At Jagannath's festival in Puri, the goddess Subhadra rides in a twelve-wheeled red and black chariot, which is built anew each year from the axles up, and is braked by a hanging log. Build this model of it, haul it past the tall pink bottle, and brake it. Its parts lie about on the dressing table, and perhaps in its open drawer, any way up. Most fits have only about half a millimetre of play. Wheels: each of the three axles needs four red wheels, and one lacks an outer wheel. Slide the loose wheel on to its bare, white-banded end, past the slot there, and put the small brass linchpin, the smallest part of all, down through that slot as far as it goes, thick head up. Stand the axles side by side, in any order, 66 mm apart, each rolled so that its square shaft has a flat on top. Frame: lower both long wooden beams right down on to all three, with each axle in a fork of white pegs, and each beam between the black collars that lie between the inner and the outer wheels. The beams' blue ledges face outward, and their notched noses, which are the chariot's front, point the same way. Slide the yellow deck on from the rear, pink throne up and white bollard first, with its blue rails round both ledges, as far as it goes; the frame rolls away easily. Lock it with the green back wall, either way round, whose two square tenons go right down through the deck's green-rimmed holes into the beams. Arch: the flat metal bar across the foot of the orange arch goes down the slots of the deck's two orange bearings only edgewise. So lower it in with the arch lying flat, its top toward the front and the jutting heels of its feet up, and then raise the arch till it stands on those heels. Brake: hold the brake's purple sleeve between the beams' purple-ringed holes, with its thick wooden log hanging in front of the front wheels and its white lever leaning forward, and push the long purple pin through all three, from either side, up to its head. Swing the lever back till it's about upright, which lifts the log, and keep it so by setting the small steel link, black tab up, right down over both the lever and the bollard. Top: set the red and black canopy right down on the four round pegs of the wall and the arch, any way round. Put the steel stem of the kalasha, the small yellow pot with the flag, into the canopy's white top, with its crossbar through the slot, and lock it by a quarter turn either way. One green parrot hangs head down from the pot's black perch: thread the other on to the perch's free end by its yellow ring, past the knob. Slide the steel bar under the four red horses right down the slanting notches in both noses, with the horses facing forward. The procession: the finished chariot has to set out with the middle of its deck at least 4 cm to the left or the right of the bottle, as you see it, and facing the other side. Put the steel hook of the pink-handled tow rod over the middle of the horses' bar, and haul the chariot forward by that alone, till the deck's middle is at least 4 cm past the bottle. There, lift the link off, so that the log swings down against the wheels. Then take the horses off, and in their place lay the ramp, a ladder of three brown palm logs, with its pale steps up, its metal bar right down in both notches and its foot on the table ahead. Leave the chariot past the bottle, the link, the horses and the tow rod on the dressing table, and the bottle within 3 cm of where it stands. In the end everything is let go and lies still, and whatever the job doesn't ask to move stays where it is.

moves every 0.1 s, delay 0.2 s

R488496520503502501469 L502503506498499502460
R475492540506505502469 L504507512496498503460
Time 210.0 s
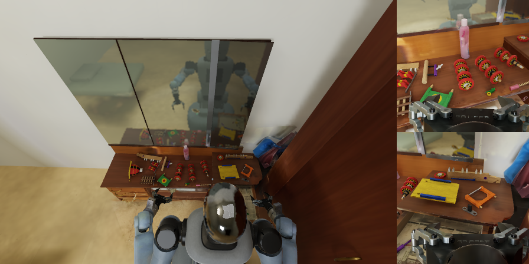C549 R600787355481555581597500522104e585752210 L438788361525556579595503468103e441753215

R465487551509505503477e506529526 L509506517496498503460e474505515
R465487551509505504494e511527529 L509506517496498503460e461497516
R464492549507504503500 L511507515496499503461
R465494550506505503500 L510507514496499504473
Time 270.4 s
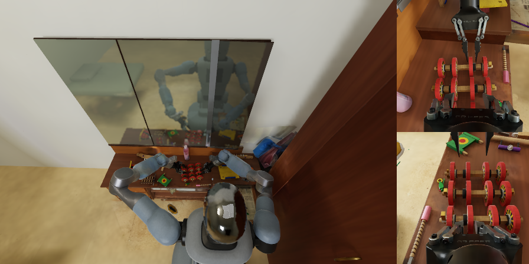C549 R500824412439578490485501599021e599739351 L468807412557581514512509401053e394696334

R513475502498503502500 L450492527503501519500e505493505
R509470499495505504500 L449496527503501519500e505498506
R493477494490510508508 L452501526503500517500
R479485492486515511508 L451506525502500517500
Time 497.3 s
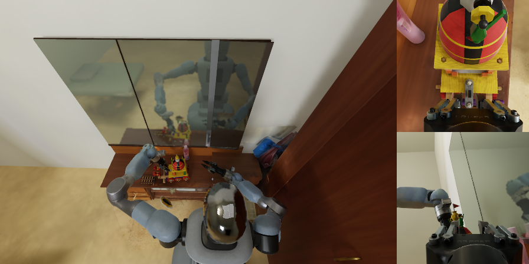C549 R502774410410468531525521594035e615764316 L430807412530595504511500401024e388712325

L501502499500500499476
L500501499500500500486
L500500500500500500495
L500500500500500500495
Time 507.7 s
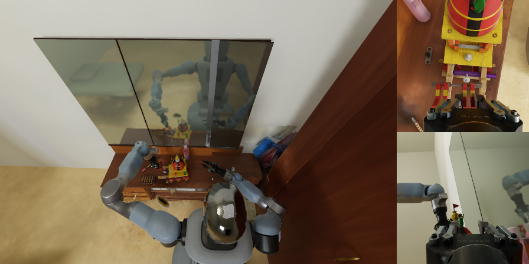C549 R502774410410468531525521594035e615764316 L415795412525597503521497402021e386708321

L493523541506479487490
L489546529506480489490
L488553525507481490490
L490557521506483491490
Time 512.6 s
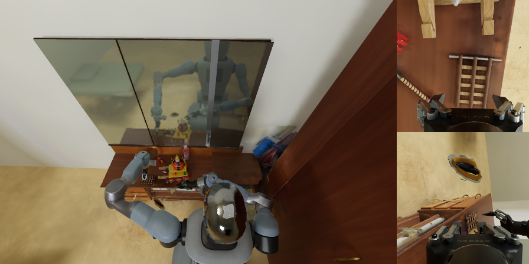C549 R453802372412547506454412515028e600766326 L381823403483599500503501400088e386710322

L499501496
L499501498
hold
hold
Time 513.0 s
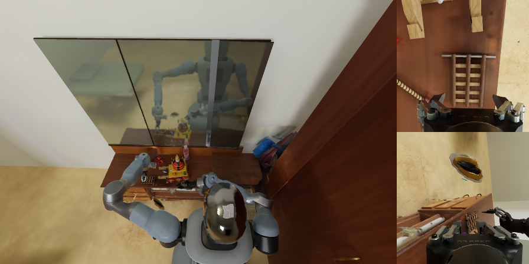C549 R453802372412548506454413514028e600767327 L381823400481598501499501400088e385710320

L497510500500500502500
L495521501501500504500
L494525499
L493523498
L494513499
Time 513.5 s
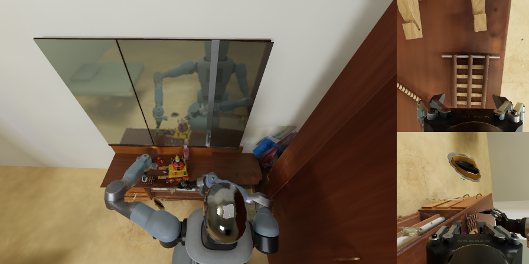C549 R453802372412548506453413514028e600766327 L380828401478598502498502400088e386711321

L497506499
L499503500
L499503500500500500460
L500501500500500500460
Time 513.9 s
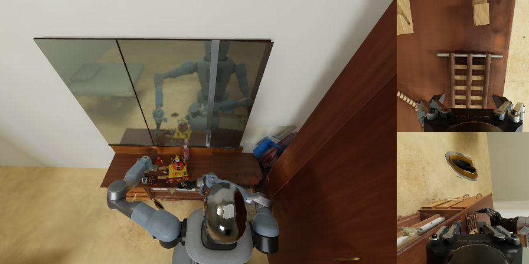C549 R453802372412548506453413514028e600766327 L378833401477597502499502400088e387713323

L500500500500499500460
L500500500500499500460
L500500500500500500460
L500500500500500500460
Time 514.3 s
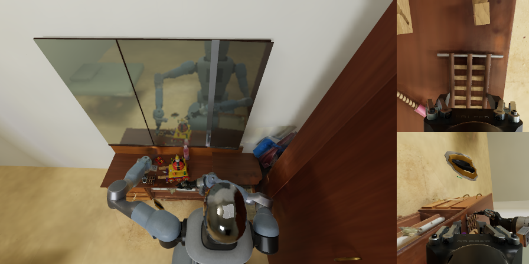C549 R453802372412548506453413514028e600766327 L378833401477597502499502400070e387714323

L500492500
L500484500
L499479501
L500478502
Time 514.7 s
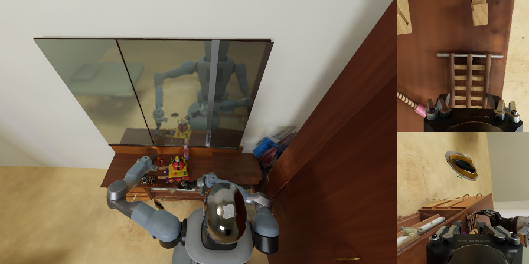C549 R453802372412548506453413514028e600766327 L378832400477597501499501400070e387713322

L501486502
L501494503
L501498501
hold
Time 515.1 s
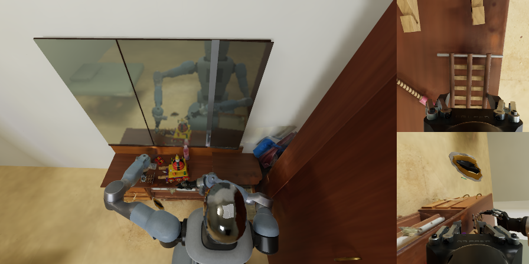C549 R453802372412548506453413514028e600766327 L378826400477597502499502400070e385711320

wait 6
L507486483502499490490
L514471467505498481490
L518466461505496480490
L532471463503497480490
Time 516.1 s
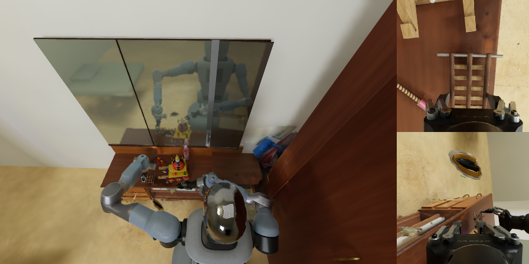C549 R453802372412548506453413514028e600766327 L381822396487599503500504400070e383709314

L546481469498498484490
L547488472495497488490
L557494478493498490490
L554499479491497493490
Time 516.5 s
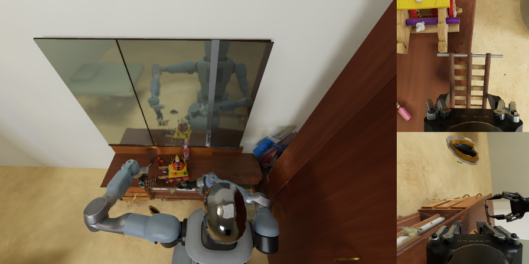C549 R453802372412548506453413514028e600766327 L393812382511599505508504400070e377704296

L557502481490498494490
L557504481490498494490
L546504484492498495490
L537503487493499496490e503511511
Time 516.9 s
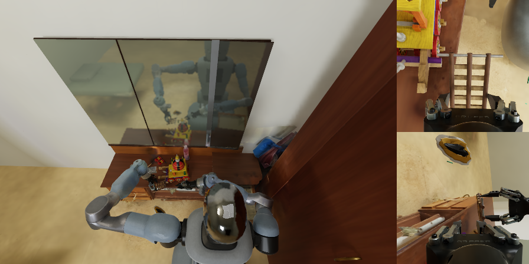C549 R453802372412548506453413514028e600766327 L415811374521597493513491401070e378705298

L527502490494499497490e503511508
L523503493496500497490
L514502494497500498490
L510501496
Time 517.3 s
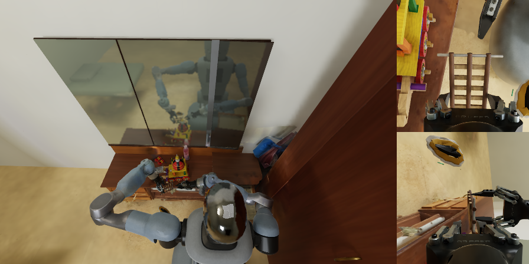C549 R453802372412548506453413514028e600766327 L429812370527595485514481403070e379708303

L505501498
L503501499
L502501499
L502501499
